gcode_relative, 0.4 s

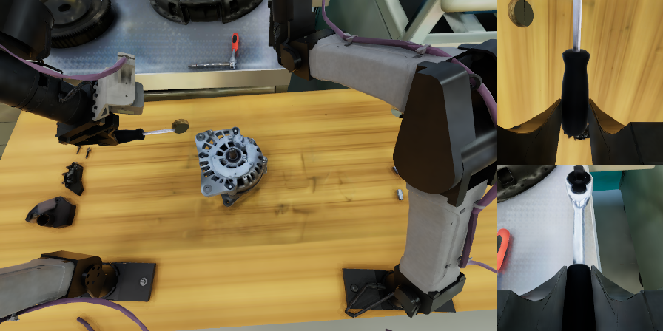R 592 -79 167, 96 -1 -28, -1 -100 -1, 24. L 260 257 190, 19 -35 -92, -97 -19 -13, 25. Camera 43 -16 541, 41 3 -91, 3 -100 -3

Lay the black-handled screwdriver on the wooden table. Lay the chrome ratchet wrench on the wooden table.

T1 G91 G1 X-45.1 Y-18.2 Z16.7 A-0.7 B1.0 C10.4 S0.0
T2 G91 G1 X10.3 Y42.0 Z-39.2 A1.1 B2.9 C10.3 S0.0
